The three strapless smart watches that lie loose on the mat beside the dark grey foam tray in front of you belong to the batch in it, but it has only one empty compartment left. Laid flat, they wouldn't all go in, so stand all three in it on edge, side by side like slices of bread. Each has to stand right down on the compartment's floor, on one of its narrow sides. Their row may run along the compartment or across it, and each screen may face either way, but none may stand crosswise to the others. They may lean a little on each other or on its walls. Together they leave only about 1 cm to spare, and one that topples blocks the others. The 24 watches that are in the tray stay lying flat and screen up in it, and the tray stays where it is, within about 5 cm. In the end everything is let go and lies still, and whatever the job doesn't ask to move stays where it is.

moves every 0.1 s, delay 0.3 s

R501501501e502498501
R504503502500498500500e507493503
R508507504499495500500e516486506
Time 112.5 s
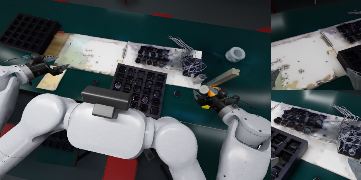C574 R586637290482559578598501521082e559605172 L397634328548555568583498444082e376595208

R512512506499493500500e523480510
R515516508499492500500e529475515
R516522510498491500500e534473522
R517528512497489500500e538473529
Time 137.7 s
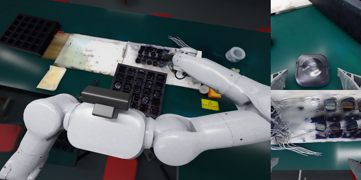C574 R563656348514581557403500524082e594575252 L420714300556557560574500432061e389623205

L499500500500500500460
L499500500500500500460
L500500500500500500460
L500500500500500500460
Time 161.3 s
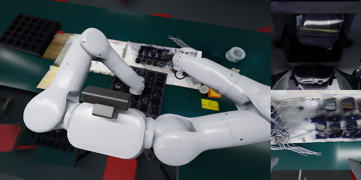C574 R563656348514581557403500524082e594575252 L509700336514581558403500524056e453590322

L502454504501500499509
L501461503
L501478502
L501491502
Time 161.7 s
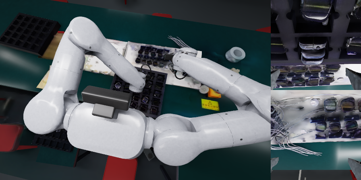C574 R563656348514581557403500524082e594575252 L509685336513581557403499524081e449580322

L500498501
L500498501
L500498501
L500498502
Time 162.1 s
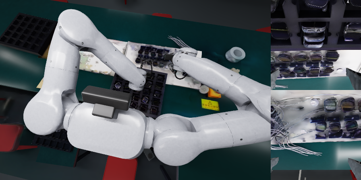C574 R563656348514581557403500524082e594575252 L509677336514581557403500524082e447574321

hold
hold
hold
hold
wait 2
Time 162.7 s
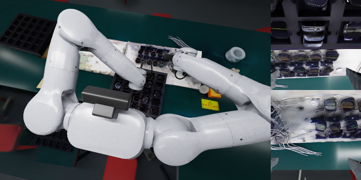C574 R563656348514581557403500524082e594575252 L509677337514581557403500524082e446574321

hold
hold
hold
hold
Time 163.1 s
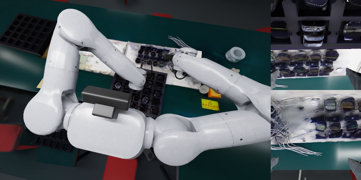C574 R563656348514581557403500524082e594575252 L509677337514581557403500524082e446574321

hold
hold
hold
hold
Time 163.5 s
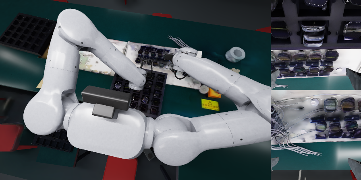C574 R563656348514581557403500524082e594575252 L509677337514581557403500524082e446574321

done
